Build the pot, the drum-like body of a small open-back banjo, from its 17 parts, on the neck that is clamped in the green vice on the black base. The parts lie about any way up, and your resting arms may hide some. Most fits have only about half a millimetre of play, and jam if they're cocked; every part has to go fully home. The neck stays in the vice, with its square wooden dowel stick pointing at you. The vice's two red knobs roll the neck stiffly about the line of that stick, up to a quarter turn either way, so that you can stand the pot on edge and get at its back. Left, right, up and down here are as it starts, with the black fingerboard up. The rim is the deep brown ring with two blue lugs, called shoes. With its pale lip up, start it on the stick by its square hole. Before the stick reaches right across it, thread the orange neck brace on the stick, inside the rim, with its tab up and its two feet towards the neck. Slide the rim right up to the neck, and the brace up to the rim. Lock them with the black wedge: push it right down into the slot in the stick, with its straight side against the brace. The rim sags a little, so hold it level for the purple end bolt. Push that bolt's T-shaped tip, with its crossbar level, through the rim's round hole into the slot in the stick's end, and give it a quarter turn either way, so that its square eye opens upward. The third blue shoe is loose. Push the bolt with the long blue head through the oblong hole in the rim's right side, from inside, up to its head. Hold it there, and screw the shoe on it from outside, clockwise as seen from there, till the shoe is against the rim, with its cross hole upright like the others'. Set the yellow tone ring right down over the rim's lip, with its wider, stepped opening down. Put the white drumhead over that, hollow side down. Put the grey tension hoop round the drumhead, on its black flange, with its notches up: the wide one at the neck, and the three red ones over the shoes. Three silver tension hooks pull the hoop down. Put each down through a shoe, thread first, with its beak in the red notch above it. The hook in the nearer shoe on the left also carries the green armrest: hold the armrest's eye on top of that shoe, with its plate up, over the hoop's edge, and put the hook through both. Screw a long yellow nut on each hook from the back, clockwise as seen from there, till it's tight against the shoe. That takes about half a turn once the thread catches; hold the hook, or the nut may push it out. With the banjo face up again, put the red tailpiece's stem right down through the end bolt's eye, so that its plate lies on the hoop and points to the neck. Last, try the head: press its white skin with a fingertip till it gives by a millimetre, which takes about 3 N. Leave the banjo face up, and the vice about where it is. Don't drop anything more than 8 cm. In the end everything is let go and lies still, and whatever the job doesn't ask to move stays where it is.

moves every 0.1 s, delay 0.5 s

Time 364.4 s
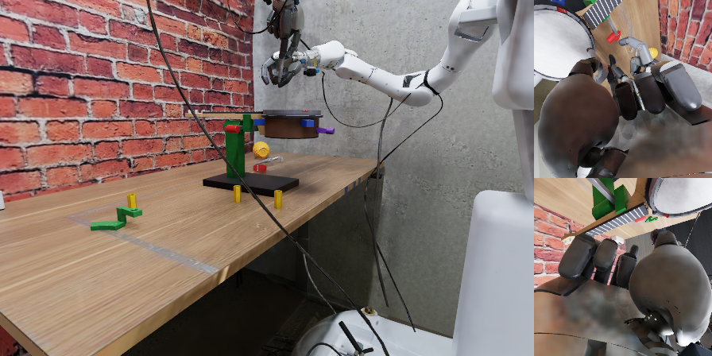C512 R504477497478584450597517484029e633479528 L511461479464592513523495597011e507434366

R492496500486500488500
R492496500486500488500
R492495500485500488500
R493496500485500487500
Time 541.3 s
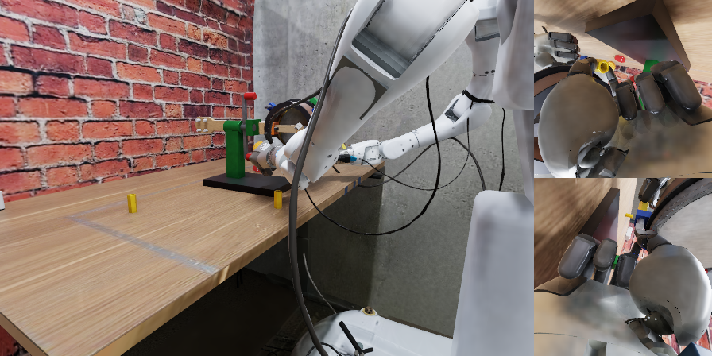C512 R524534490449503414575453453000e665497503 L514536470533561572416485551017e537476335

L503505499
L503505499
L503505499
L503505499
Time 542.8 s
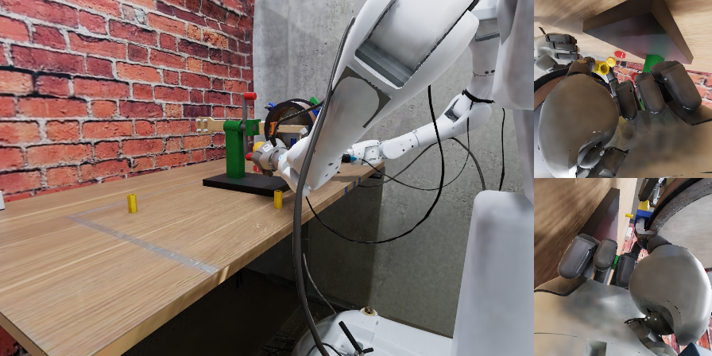C512 R524534490449503414575453453000e665497503 L515537470529561574416478550022e538478336

L495499494490501484500
L494495497491501485500
L497497498491501485500
L497497498490501485500
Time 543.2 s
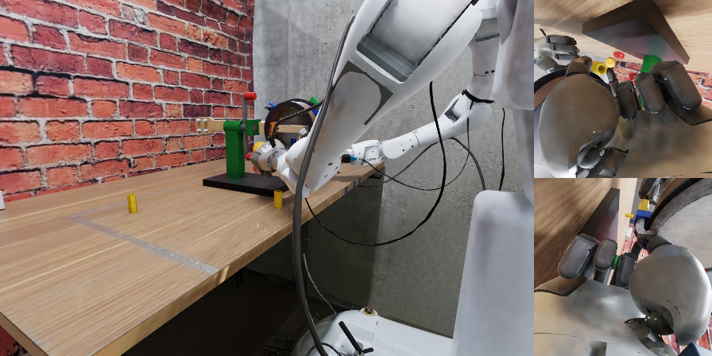C512 R524534490449503414575453453000e665497503 L514538467530561573416481551030e538477335

L497497500490501484500
L497496501490501484500
L497496501491500485500
L497496501491500485500
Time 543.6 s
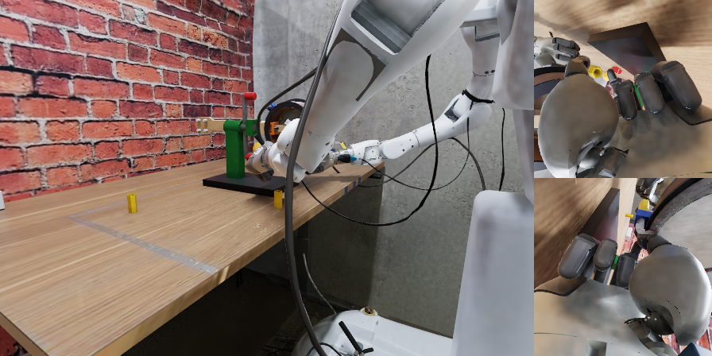C512 R524534490449503414575453453000e665497503 L513539464546562564415509552035e535471332

L497497501490501484500
L496496502490501484500
L495496503491501485500e492503512
L495497502491500485500e492505514
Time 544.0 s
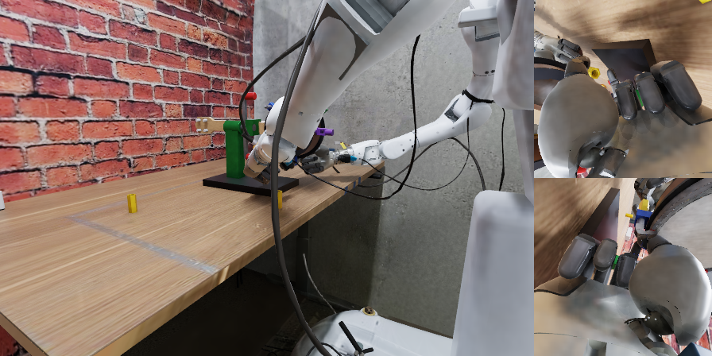C512 R524534490449503414575453453000e665497503 L513538464563556554423540549035e532466333

L495497502490500484500
L495498502490500484500
L493497503491500485500
L495499502490500484500
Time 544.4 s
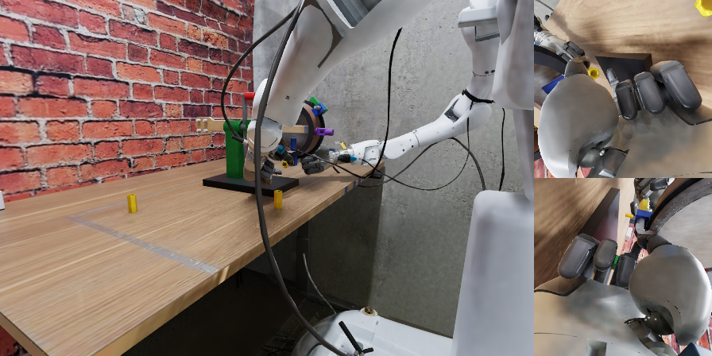C512 R524534490449503414575453453000e665497503 L513538464577547544436564543035e528465336

L496500501490500484500
L496499502490500484500
L496499501490500484500
L496500501490500483500
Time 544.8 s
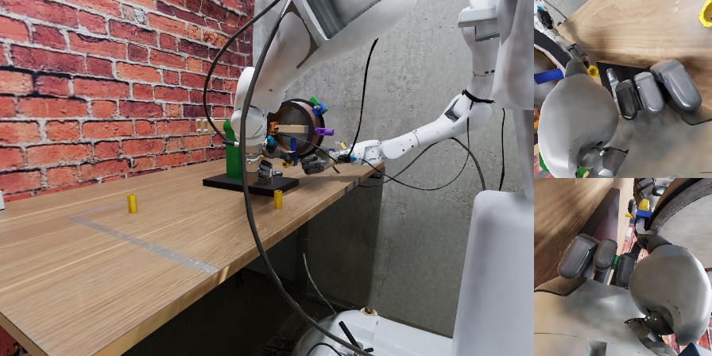C512 R524534490449503414575453453000e665497503 L513538464586533538454583532035e524466344

L495500501489500483500
L495501501489500484500
L496501503490500484500
L497502503489500484500
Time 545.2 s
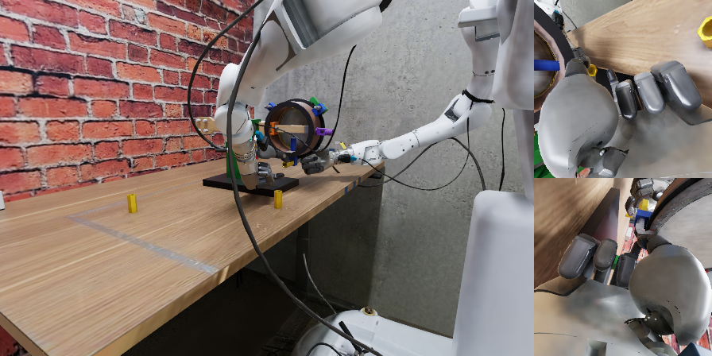C512 R524534490449503414575453453000e665497503 L513538464592518534473594521035e520467353

L498502503489501484500
L497502503489500484500
L496503502493499491500
L496503500497499499500
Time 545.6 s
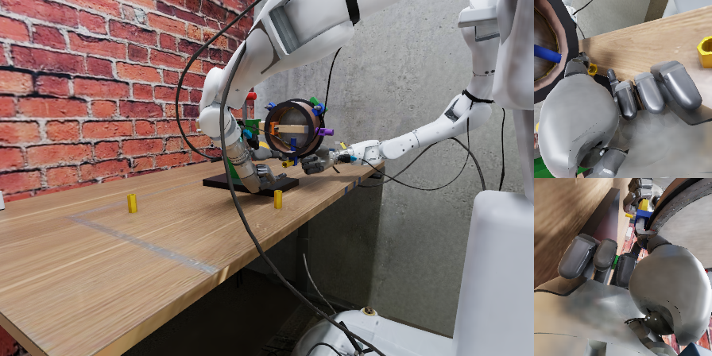C512 R524534490449503414575453453000e665497503 L512537464595500532498600507035e516466367

L497501498
hold
hold
hold
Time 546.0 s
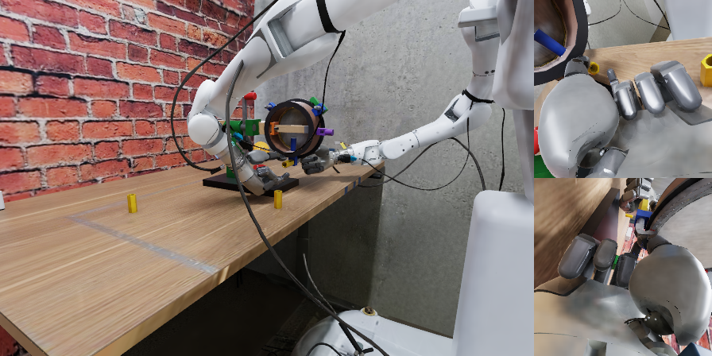C512 R524534490449503414575453453000e665497503 L513537466593482532521598494035e515466384

L499499503500500500494
L500498505500500500494
L500497506
L501497506
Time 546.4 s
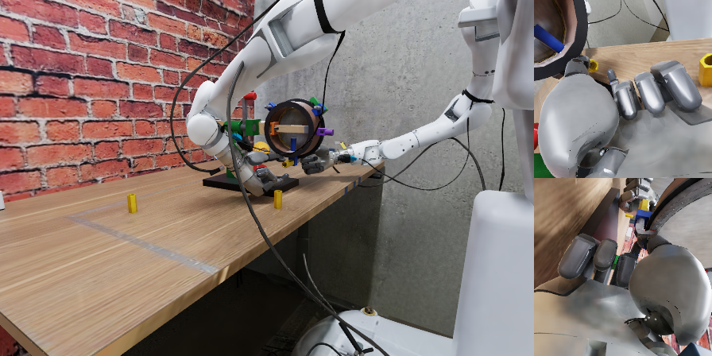C512 R524534490449503414575453453000e665497503 L512538466593483533521598493035e515466386

L501497506
L501498505500500501494
L501499505500500501494e497494503
L502499504e497493503
L501501501
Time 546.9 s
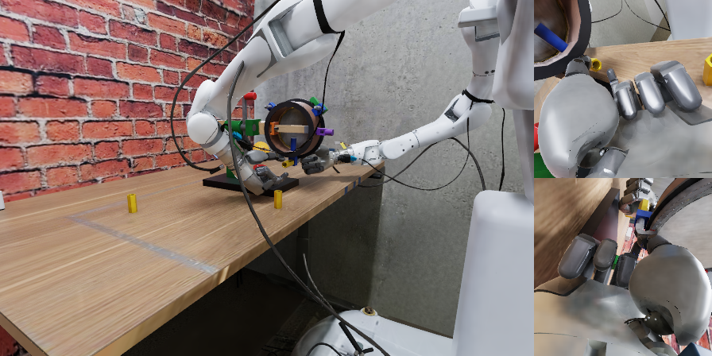C512 R524534490449503414575453453000e665497503 L512537468593483533521598492032e515465387

hold
hold
hold
hold
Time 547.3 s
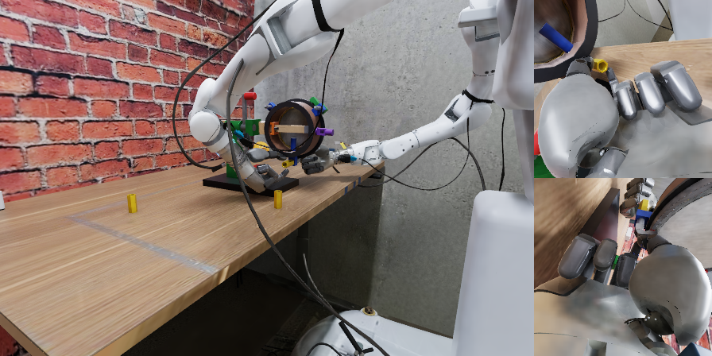C512 R524534490449503414575453453000e665497503 L513536470593483533521598493025e515464388

L500500501500500500476
L500500500500500500476
L500500500500500500486
L500500500500500500486
L500500500500500500486
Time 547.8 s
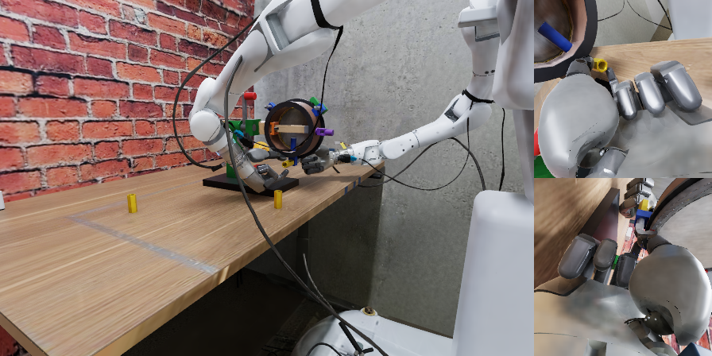C512 R524534490449503414575453453000e665497503 L513536470593484533520598492025e514463388

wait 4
L501500500502500502490
L501500501503500504490
L501500501504500506490
L501500500505500508490
L502499499506500509490
L503499498507500510490
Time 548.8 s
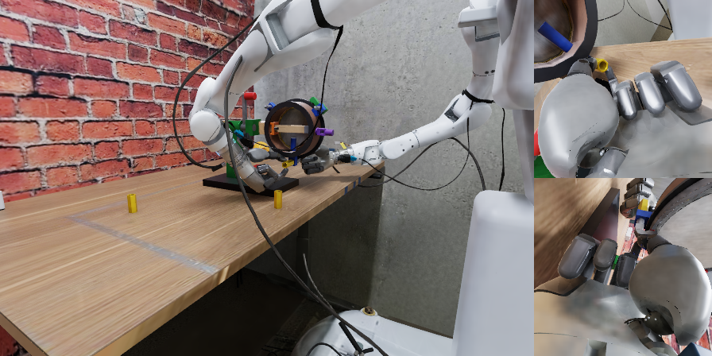C512 R524534490449503414575453453000e665497503 L513536470593485533519598493017e514463387

L502500499508500511490
L502500499508500512490
L502500499507499513490
L502500499507499513490
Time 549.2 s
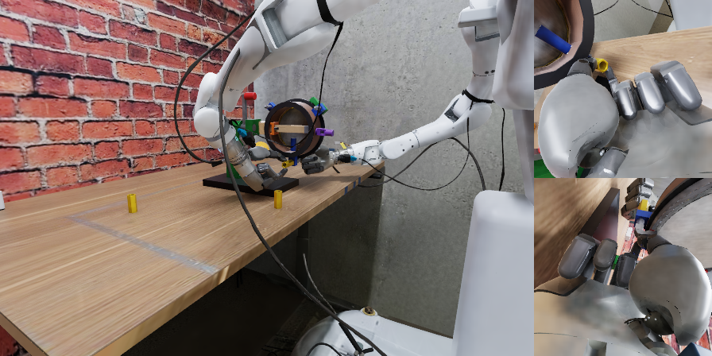C512 R524534490449503414575453453000e665497503 L513536470594492532510600498017e513463380

L503500499508500512490
L503501499509500512490
L503501499508500512490
L503501499508500512490
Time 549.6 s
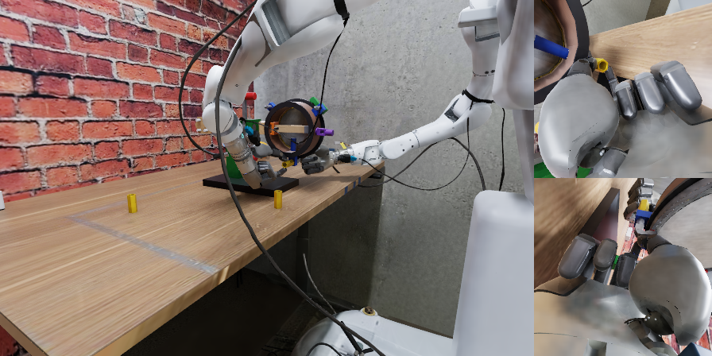C512 R524534490449503414575453453000e665497503 L513536470594504533493599509017e514463368

L502501499508500512490
L503501499508500512490
L503501499508499512490
L500500500500500500490
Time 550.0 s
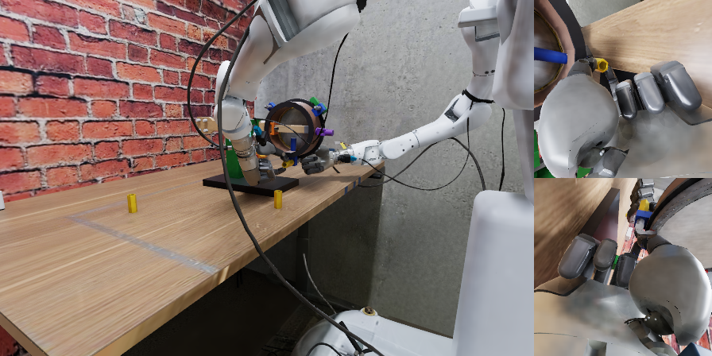C512 R524534490449503414575453453000e665497503 L513536470592518535474595519017e517464357

L500500500500500500490
hold
hold
hold
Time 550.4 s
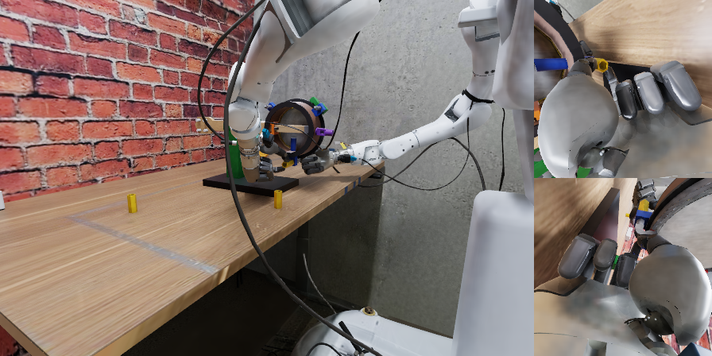C512 R524534490449503414575453453000e665497503 L513536470588530538458586529017e519464350

L499500499
L499500498
L498501498
L500500500
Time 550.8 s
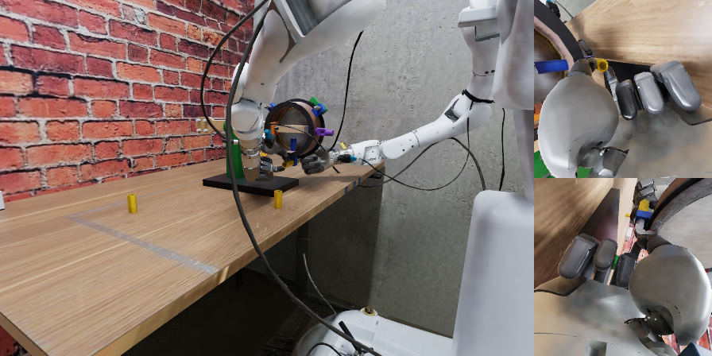C512 R524534490449503414575453453000e665497503 L513536470587531539456585530017e520464348

hold
hold
hold
R507498513
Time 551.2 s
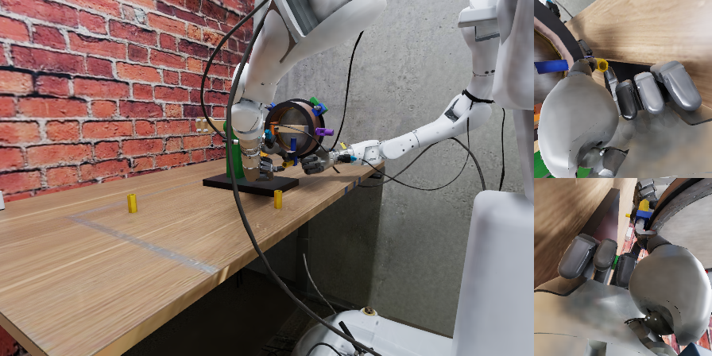C512 R524534490449503414575453453000e665497503 L513536470587531539456584531017e520464348

R514495526500500499500
R508481535499496494500
R499469535498491489500
R489454530498490488500
R485449527499491487500
R484447520500493486500
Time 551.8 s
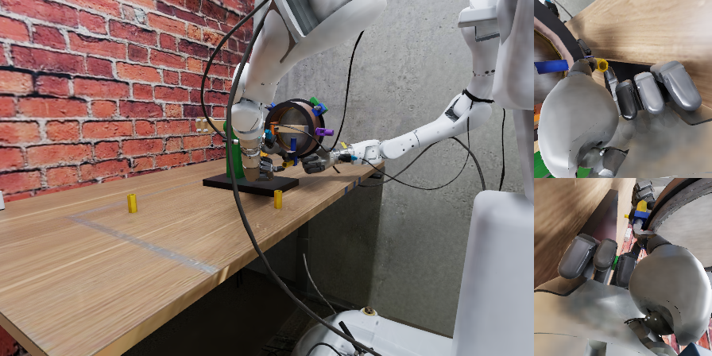C512 R525533491449502414575453455000e665496505 L513536470587531539456584531017e520464348

R483445520502496485500
R481444513505499486500
R479443508508501487500
R484461500506500493500
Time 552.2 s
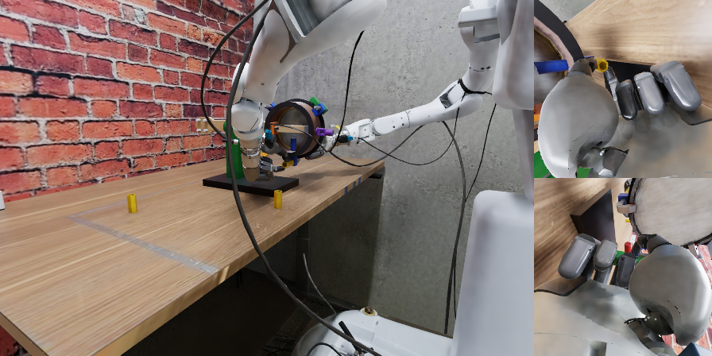C512 R525519503462505408570436468000e664484519 L513536470587531539456584531017e520464348

R489479498504500499500
R494497497
R496500495
R495498496
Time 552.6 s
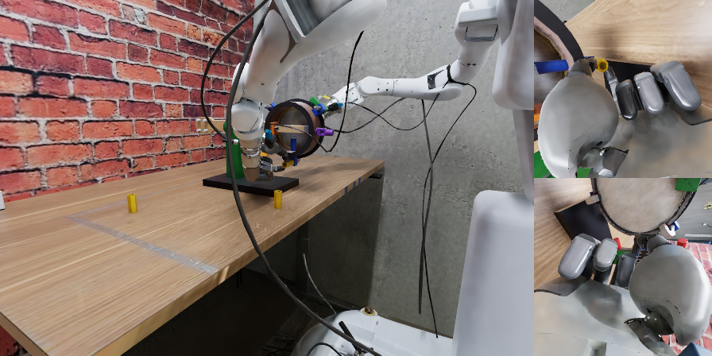C512 R519503506467514407557424469000e658474530 L513536470587531539456584531017e520464348

R495499496
R496499497
R498500500
R499500502
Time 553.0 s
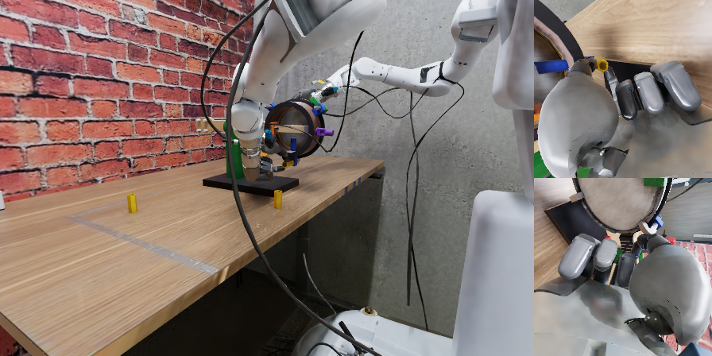C512 R515495505468519407554423465000e652471533 L513536470587531539456584531017e520464348

R500501503
R500501503
R500501503
R500501503
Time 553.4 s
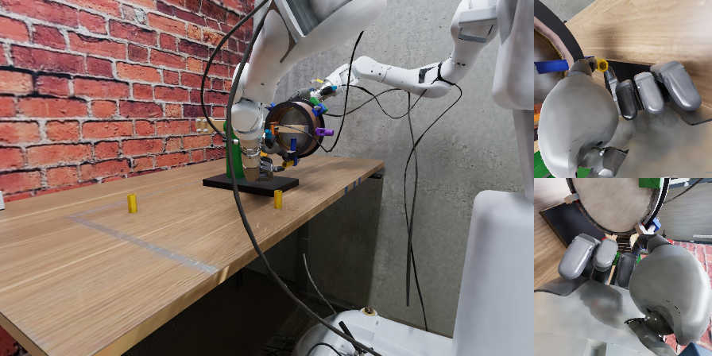C512 R514495503468519407554424465000e651472532 L513536470587531539456584531017e520464348

R500501503
R499501502
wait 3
R498501499
R496502497
R495502495
R496501498
R496501498
R495502497
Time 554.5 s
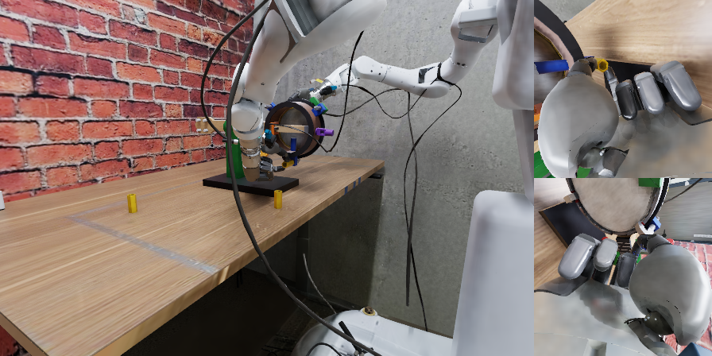C512 R514495503467519407554424465000e650472532 L513536470587531539456584531017e520464348

R495503495
R497502497
R498501497
R498500497
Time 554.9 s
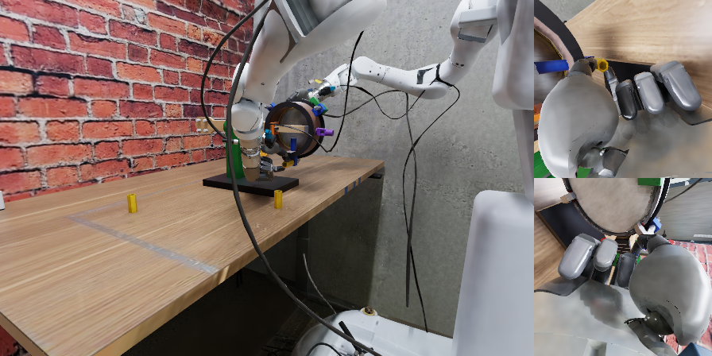C512 R512495501467519407554423465000e649473532 L513536470587531539456584531017e520464348

R497500496
R497500495
R497500495
R498500495
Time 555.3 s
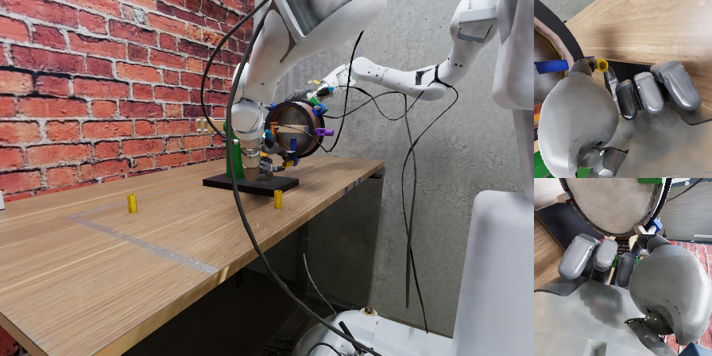C512 R511496500467519407554423465000e647474532 L513536470587531539456584531017e520464348

R498499496
R498499495
R498499494
R498500493
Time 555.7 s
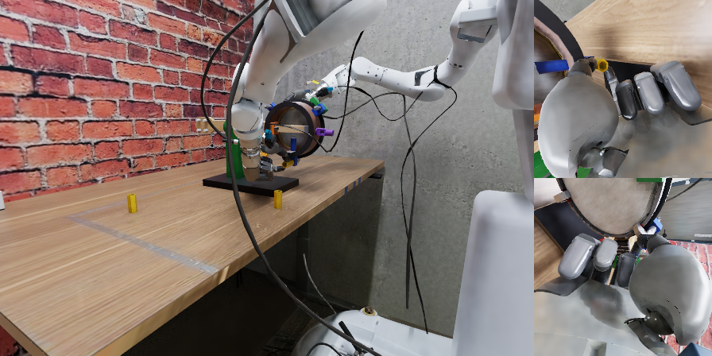C512 R510496499467519408554423465000e646475531 L513536470587531539456584531017e520464348

R500500500500500500500
R500500500
hold
hold
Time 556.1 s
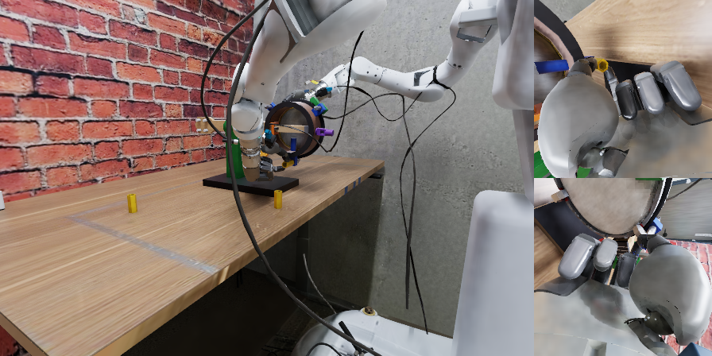C512 R509497498467520408553423464000e645475531 L513536470587531539456584531017e520464348

L500500500501500502490
L500500500503500504490
L500500499504500507490
L500501499505500508490
L500501499505499508490
L500501499504498508490
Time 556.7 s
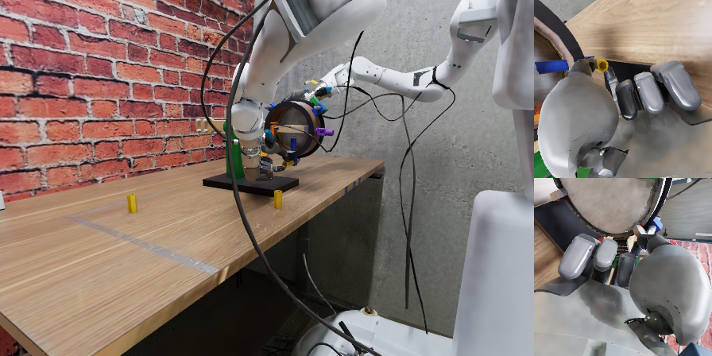C512 R508497498466520408553424464000e645476531 L513536470587531539456584531017e521464348

L500500500500500500490
L500500500500500500490
hold
hold
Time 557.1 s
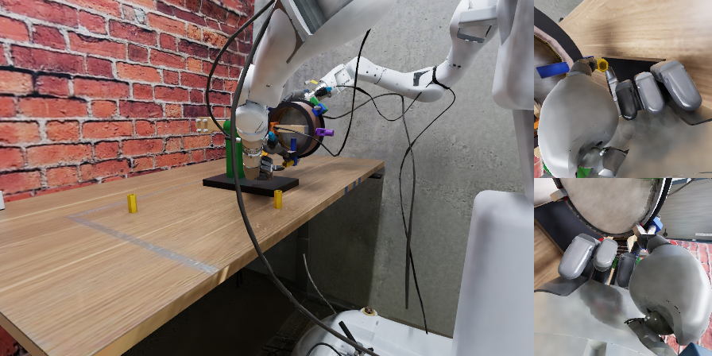C512 R508496498466520408553424464000e645475531 L513536470583537541448578536017e522464345

hold
hold
L499500499500500500514
L499500499500500500508
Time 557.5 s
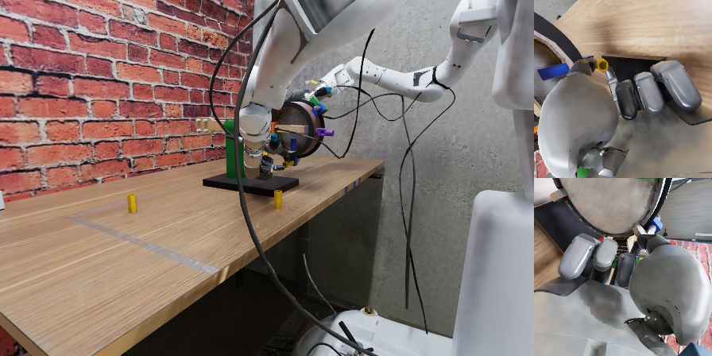C512 R508496498466520408553424464000e645475531 L513536470582539542445575537017e523464343

L499500498500500500513
L499500498500500500507
L498500495500500500505
L497501493
L496501491
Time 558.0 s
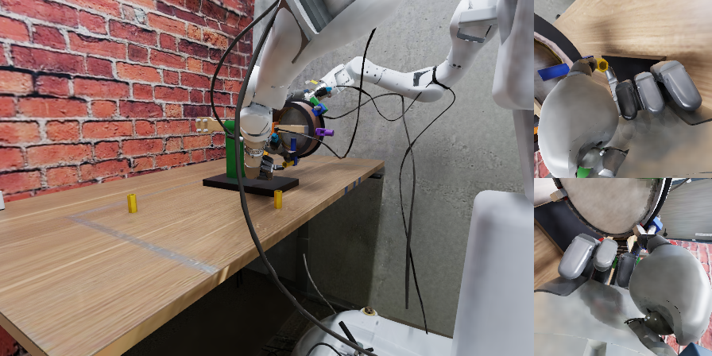C512 R508496498466520408553424464000e645476531 L513536470581539543445575537021e523464343

L496501491
L496501491
L496502492
L496502493
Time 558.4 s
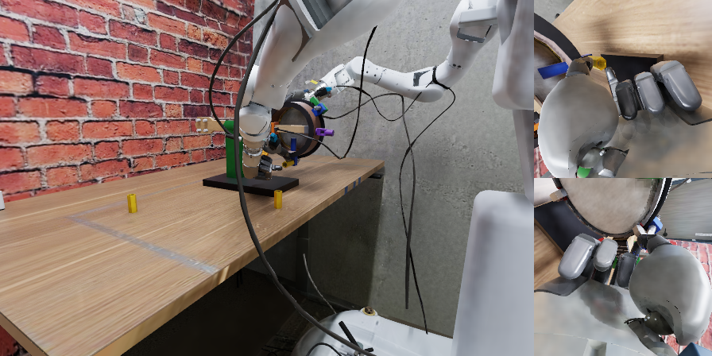C512 R508496498466520408553424464000e645476531 L512535469581540543444574537026e523463342

L497501493
L497501493
L498501495
L499501497
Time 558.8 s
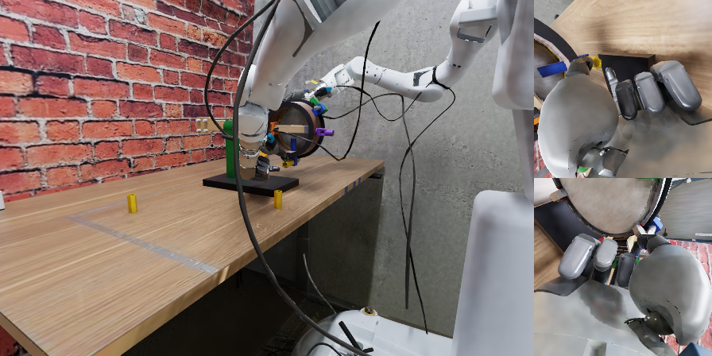C512 R508496498466520408553424464000e645476531 L510535465581540543444574537027e524462340

hold
hold
hold
hold
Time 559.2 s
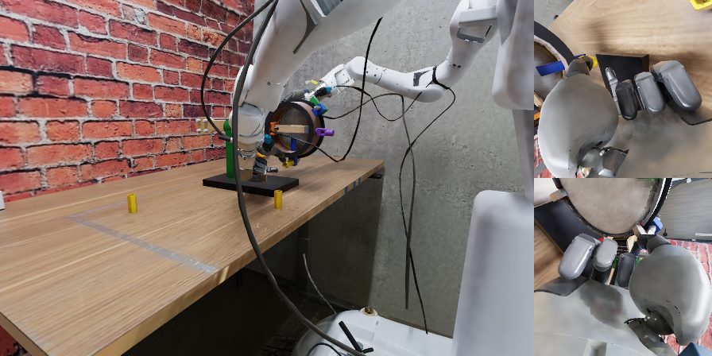C512 R508496498466520408553424464000e645476531 L509536463581540543444574537027e524461339

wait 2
L499500498
L497500495
L496500493
L496501493
L496501494
L498501496
hold
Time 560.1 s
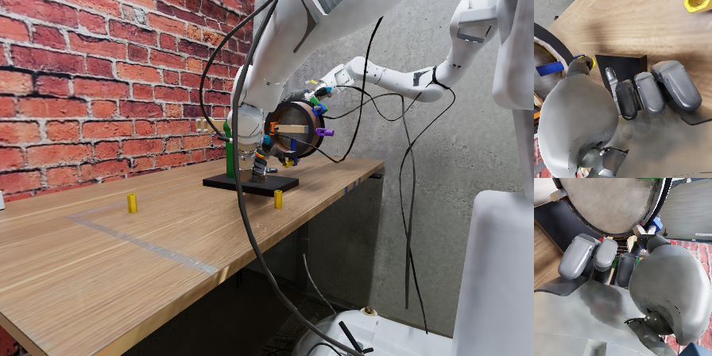C512 R508496498466520408553424464000e645476531 L509536462581539543444575537027e524461339

hold
hold
hold
L502498498501505506510
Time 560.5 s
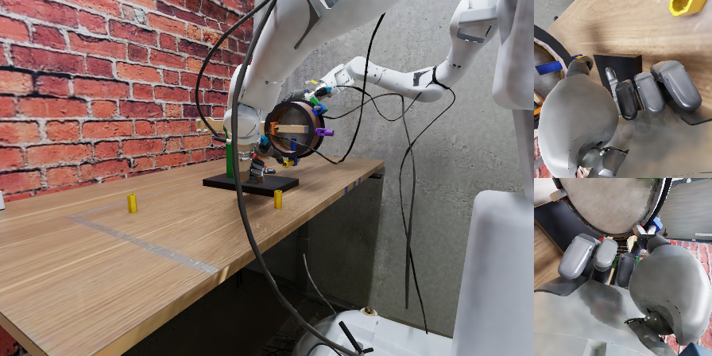C512 R508496498467520408553424464000e645476531 L507536459581539543444575537027e525460338

L504498496501510512510
L506497495501512514505
L507496496501512515500
L506496496501512515500
L506496496501512514500
L506496495501512514500
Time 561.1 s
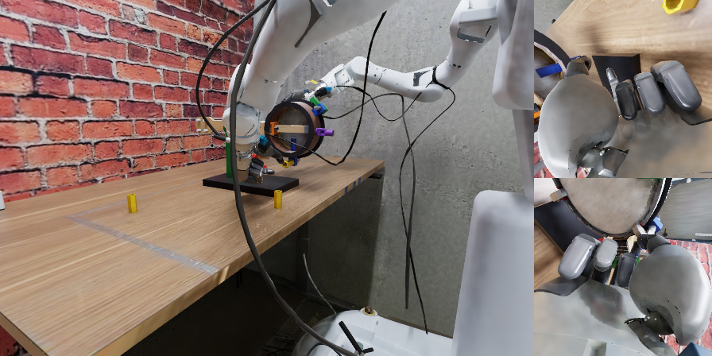C512 R508496498467520408553424464000e645476531 L507536458581544539442571540033e525460337

L506496495501512515500
L506496496501512515500
L506496496500512515500
L506496496500511515500
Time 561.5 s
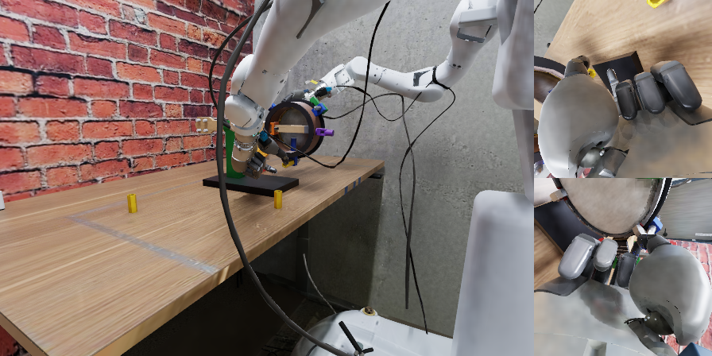C512 R508496498467520408553424464000e645476531 L510535456575561526436557551035e525458336

L506496496500511515500
L506496496500512514500
L506496496500512514500e504499495
L506496495499512515500e505499494
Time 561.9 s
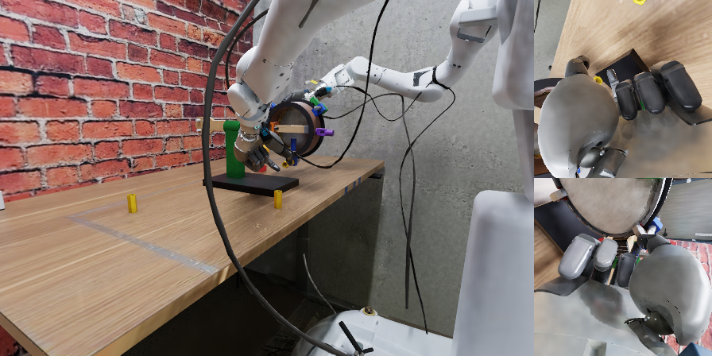C512 R508496498467520408553424464000e645476531 L512535453564576515435543562035e526455334

L507496495499511515500
L507496495500511515500
L507497495500511515500
L507497495499511515500
